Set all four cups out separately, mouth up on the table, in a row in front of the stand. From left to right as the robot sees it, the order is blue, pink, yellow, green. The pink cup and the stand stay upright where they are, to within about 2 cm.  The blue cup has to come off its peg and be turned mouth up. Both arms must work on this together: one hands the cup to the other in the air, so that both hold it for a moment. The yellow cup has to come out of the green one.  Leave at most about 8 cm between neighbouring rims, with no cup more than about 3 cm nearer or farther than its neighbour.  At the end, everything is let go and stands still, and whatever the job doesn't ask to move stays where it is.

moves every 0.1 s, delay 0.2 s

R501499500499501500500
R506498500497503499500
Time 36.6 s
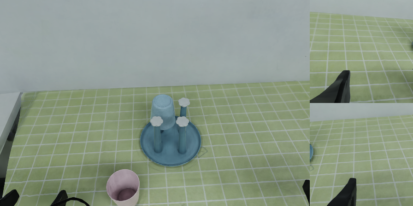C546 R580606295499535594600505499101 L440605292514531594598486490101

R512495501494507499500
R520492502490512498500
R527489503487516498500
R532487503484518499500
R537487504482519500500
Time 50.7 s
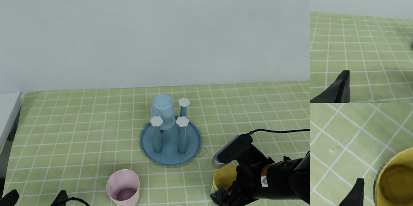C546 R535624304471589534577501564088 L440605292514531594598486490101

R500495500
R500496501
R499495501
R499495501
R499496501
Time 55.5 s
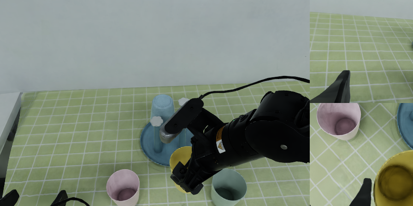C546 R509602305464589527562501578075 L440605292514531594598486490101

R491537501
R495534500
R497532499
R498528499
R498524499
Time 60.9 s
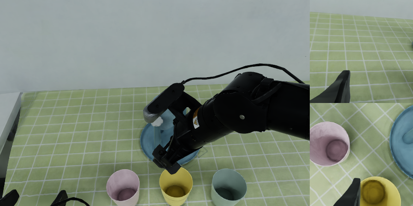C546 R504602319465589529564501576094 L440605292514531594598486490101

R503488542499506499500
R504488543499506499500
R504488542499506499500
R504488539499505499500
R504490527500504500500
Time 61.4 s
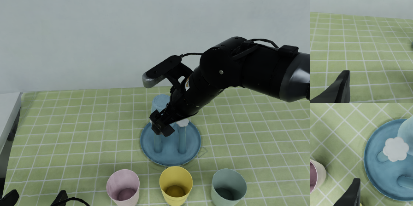C546 R504599335468590530570501571094 L440605292514531594598486490101

R504491522500503500500
R504491520500503500500
R504490520500503500500
R504491517499503500500
R504492514
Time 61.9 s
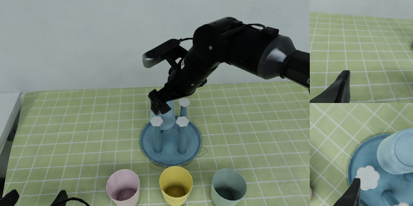C546 R504598348470590532574501568094 L440605292514531594598486490101

R504492511500502499500
R504492509
R504492509500502500500
R505492510
R505492509
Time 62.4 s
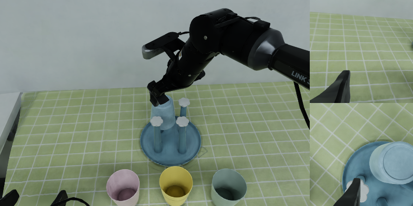C546 R504597352470590532575501566094 L440605292514531594598486490101

R505493506
R504493503
R504493501
R504493501
R504493501
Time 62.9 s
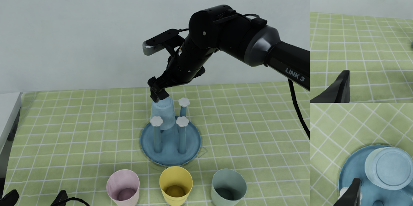C546 R504597354471590532576501566094 L440605292514531594598486490101

R504493501
R504492500
R504492500
R503494500
R502494500
R502494500
R502494500
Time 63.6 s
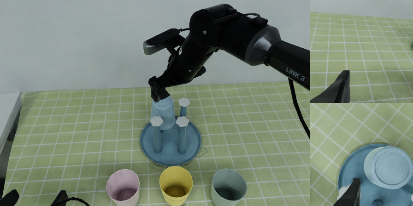C546 R505597354471590531576501565094 L440605292514531594598486490101

R502494500
R502493500
R502494500
R502494500
R502495500
R502495500
R502495500
R502495500
R502495500
R502495501
R502495500
R502495500
R501495500
R501495500
R496505502500501499495
R490515504499501498495
R488524506498501498492
R488527505498501498492
R489523505499501499492
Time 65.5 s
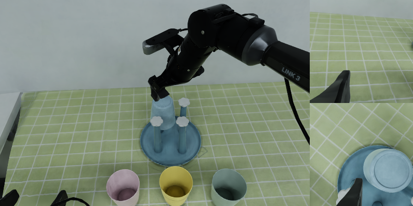C546 R504599356472591531576502565089 L440605292514531594598486490101

R491513505501501500495
R493510505
R495508505
R496509504
R497511503
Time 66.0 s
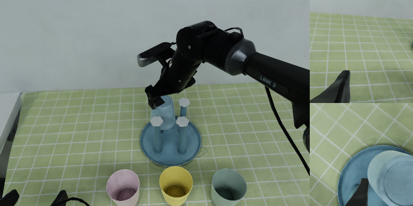C546 R501607357473592529576502565080 L440605292514531594598486490101

R497511502
R497511502
R497510502
R497508501
R498506500
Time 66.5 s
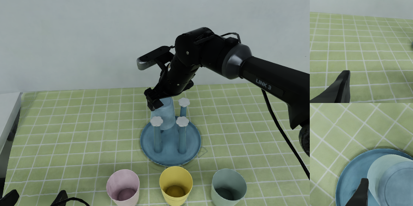C546 R500610358473592529576502565080 L440605292514531594598486490101

R498504500
R498503500
R498502500
R498502500
R499502500
R499502500
R499502500
R499502500
R499502500
R498502500
R498501500
R498501501
R499501501501500499495
R498501500501500499495
R498501500501500500492
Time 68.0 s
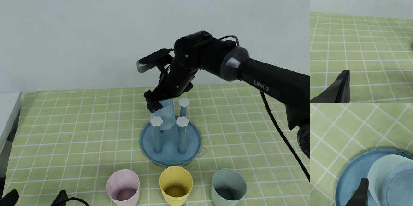C546 R500612358473592529576502565078 L440605292514531594598486490101

R498500500501500500492
R498500501501500500492
R498500500501500500492
R498500500501500500492
R498500501501500500492
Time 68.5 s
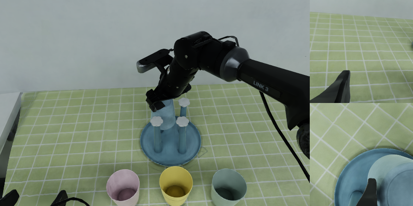C546 R500612358473592529576502565064 L440605292514531594598486490101

R499500501501501500492
R499500501501501500492
R499500501501500500495
R499500501501500500495
R498490500502500501506 L501496500497499497500
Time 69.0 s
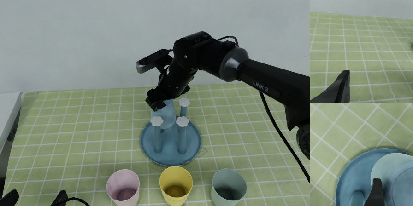C546 R500612358473592529576502565058 L440605292514531594598486490101

R497480499503500502500 L502492501495498494500
R497466499505501504500 L504487502492498490500
R497453498507501505500 L506483502490497487500
R497456498507501505500 L506485502492498489500
R499455496507500505500 L507486503492498488500
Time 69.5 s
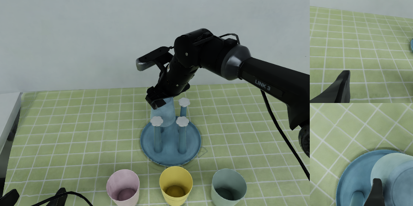C546 R500608358472591530576502565058 L440603293515536592598480492101

R502454493506500505500 L508486504491498487500
R503457493506500504500 L507486504492498488500
R502454493504501506500 L508484506491498486500
R501453492503502508500 L510482507490497484500
R496462493496503513500 L512479510489497482500
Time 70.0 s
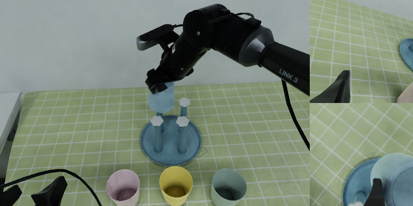C546 R500592357467586538576501565058 L443597294519544588593464498101

R492471495490504516500 L513478511489497481500
R489480497487505519500 L514478514490498481500
R487487498486506520500 L514478515490498480500
R486492498485506520500 L513478517491498480500
R485492499484506520500 L514477519491499480500
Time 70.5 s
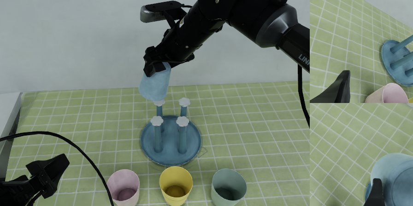C546 R497581355452582532577521561058 L447589298526550582583445508101

R485490499484506520500 L513477521492500480500
R485490499484505520500 L513476523493500480500
R485489499484505520500 L511476525494500479500
R485489499484505519500 L510475526495500479500
R485488500483505519500 L508475528496500479500
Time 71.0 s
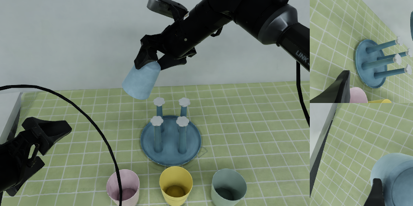C546 R491578355434572520571553547058 L451580306537552577564426518101

R485488500483505519500 L507475529497500479500
R485488500482504519500 L505474531497500479500
R485488499482504518500 L503473533498500479500
R485488499481503518500 L499473534499501479500
R485488499481503518500 L497473535500501478500
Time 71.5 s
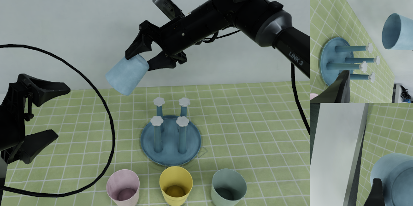C546 R485575355418557510557578527058 L454571318549544575541412525101

R486487499481502518500 L494472535501501478500
R487487499482502517500 L492473534502501479500
R491490499487501513500 L494478523503501485500
R492491499489501511500 L493481520503501487500
R493492500489500510500 L493483518504501489500
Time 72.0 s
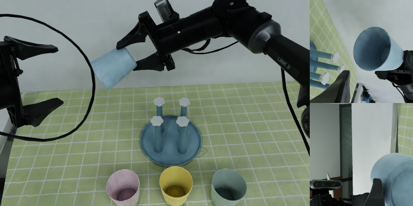C546 R479572355408538502538592504058 L450563333558531575514405528101

R493494500489501509500 L492483518504501489500
R494495500490500508500 L493484516504501491500
R496495499494500506500 L496487510503502493500
R494493500491501508500 L499490505502502496500
R493492500490501510500 L501493502502502498500
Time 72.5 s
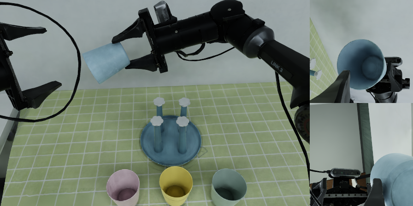C546 R476570355404527499527596491058 L447559340561521577500404526101

R492493500488502511500 L501494501
R491494500488502511500 L501495500
R490494500488502511500 L501495500
R490494500488503511500 L501495500
R491495499491502509500 L501495501
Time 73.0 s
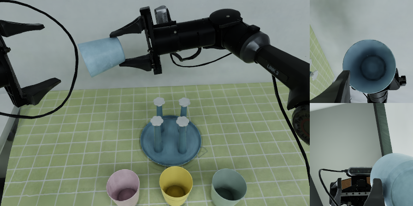C546 R474567356401514499514597479058 L446558341561520577498403526101

R493496498495501506500 L501495501
R496496498498500503500 L501496500
R497497498 L501496500
R498498498 L501497500
R497499498 L501497500
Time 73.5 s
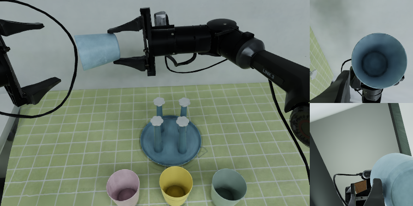C546 R473566356400506501505595469058 L446558341562519576498403526101

R497498498 L501496500
R498498498 L501497500
R498497497 L501497500
R498497497 L501497500
R498497497 L501497500
R498497497 L501497500
R498497497 L501497500
R498497497 L500498501
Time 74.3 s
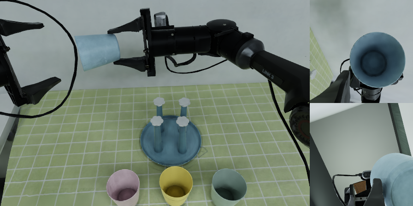C546 R472567357400506501505595469058 L447557341562518576498403525101

R498498498
R499498499
hold
hold
hold
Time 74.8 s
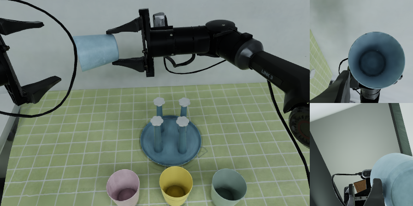C546 R472566356400505501505595469058 L446557341562518576498403525101

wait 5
L506508508500503500495
L511515516500506500495
L510513514500505500500
L515511513500504500500
L517508513500504500500
L517509514500503500500
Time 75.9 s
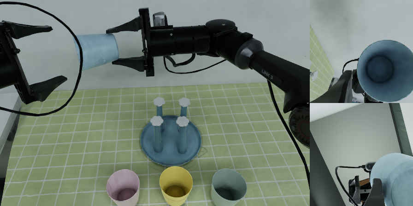C546 R472566356400505501505595469058 L448561345566518573498403525097

L513508512500502501500
L512506509
L512503507
L511502506
L510501506
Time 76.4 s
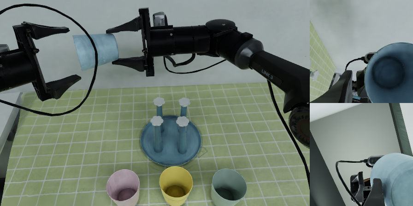C546 R472566356400505501505595469058 L454564349569518570499403525097

L509501505
L509501505
L508502504
L506501503
L503501502
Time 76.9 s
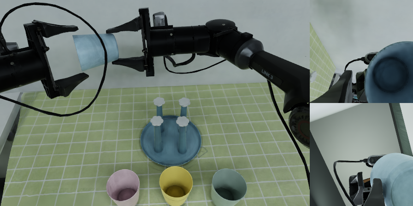C546 R472566356400505501505595469058 L458564351569518570500403525097

L502501501
L502501501
L502501501
L502501501
L502501501
L502501501
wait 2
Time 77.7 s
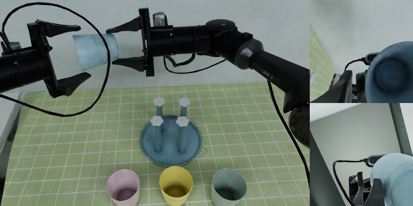C546 R472566356400505501505595469058 L459564351569518570500403525097

hold
L500500500500500500495
L500500500500500500495
L500500500500500500492
L500500500500500500492
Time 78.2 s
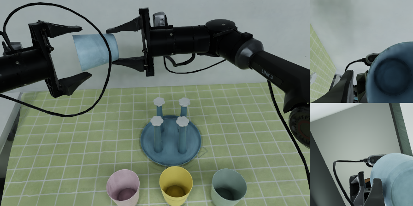C546 R472566356400505501505595469058 L459564352568518571500403525092

L500500500500500500492
L500500500500500500492
L500500500500500500492
L500500500500500500492
L500500500500500500492
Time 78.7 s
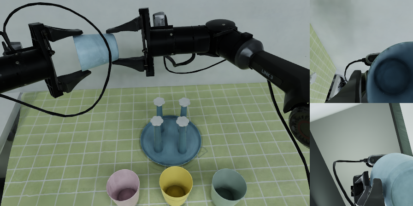C546 R472566356400505501505595469058 L459564352568518571500403525078

L500500499500500500492
L500500499500500500495
L500500499500500500495
L500500499500500500506
hold
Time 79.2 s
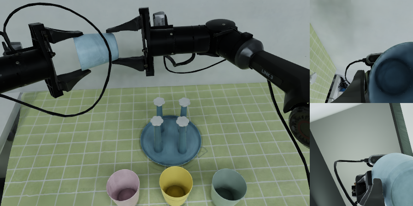C546 R472566356400505501504595469058 L459565352568518571500403525075

hold
hold
R500501499500500500533
R500500499500500500533
R500501499500500500520
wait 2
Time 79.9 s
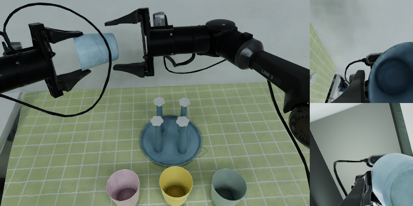C546 R472566356400505501504595469088 L459565352568518571500403525075

hold
hold
R505499502 L490500495500501501500
R510499504501502500500 L481500489
R516500507 L481508483500504508500
R522501510501503500500 L487515478500507514500
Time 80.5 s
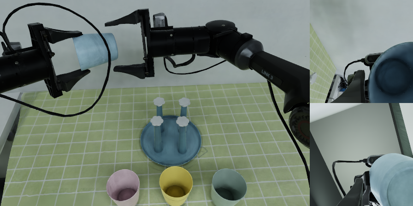C546 R472567356400505501505595468089 L456564351568518571500403525075

R526501513501504500500 L494522476500510520500
R527501512501504500500 L497525475500511522500
R526501511501504500500 L498527475500512523500
R526501510501503500500 L497527475500511523500
R526501510501503500500 L497527476500511522500
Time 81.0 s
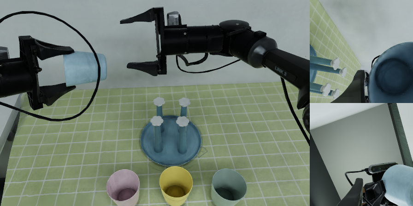C546 R481567361400506507503595469089 L453571343569534563526406522075

R526501510501503500500 L496527476499511522500
R518500507 L496527476499511522500
R510499503 L496528476499511523500
R504499500 L496528476499510523500
R502499498 L497527477500510523500
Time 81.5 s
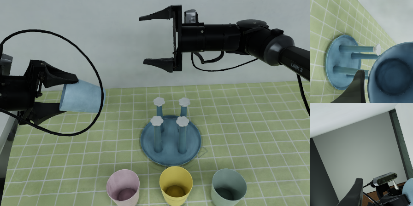C546 R489568364401506512502595469089 L451580334565552555553417517075

R502499498 L495527478500510523500
R502499499 L494527480500510523500
R502499499 L494527480500510524500
R502499499 L494527480501509524500
R502499499 L493527480501509524500
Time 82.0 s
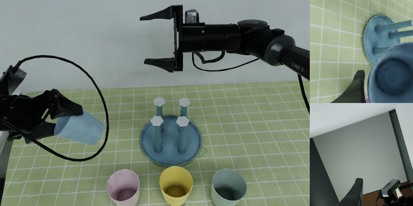C546 R489568364401506512502595469089 L451591324553573544579439505075

R502499499 L492526480501509524500
R502499499 L492526481500508523500
R502499499 L492525481501508523500
L492525482501508523500
L491524482501508523500
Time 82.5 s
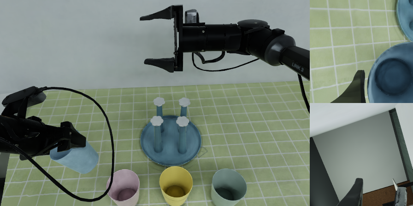C546 R490568364401506511502595469089 L449602314534586538594468490075

L491527485502507521500
L492530487502506520500
L494531492502504514500
L495529497502502509500
L496524501503501505500
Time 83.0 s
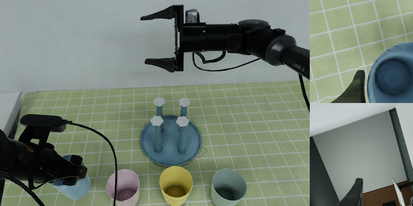C546 R490568364401506511502595469089 L447614306513593535598495479075

L498521503502500503500
L498518503
L499513503
L499511503
L499511502
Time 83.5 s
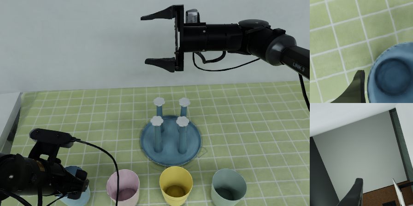C546 R490568364401506511502595469089 L446621306510593537597498478075

L499511502
L499511502
L499511502
L499509502
L499507502
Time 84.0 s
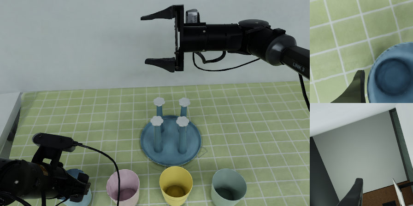C546 R490568364401506511502595469089 L446625306510592537598498478075

L500504502
L500503502
L499503502
L499503502
L499503502
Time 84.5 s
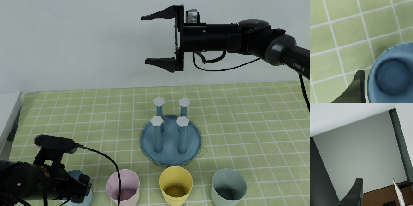C546 R490568364401506511502595469089 L447626306510592537598499478075

L499503502
L499503502
L499503502
L499503501
L499503500
L499503499
L499503499
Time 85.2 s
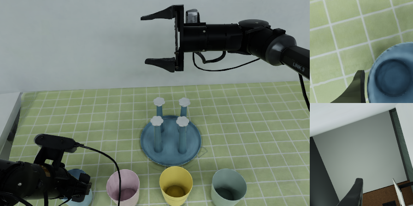C546 R490568364401506511502595469089 L447626307510592538598499478075

L499503499
L499502498499501501521
L499502498499501501521
L499502498499501501512
hold
hold
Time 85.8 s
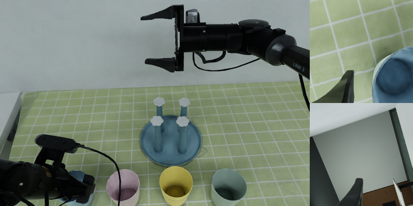C546 R490568364401506511502595469089 L446626306509592537597499478094

hold
L500490499
L500480499
L500465497
L499454497
L498449490
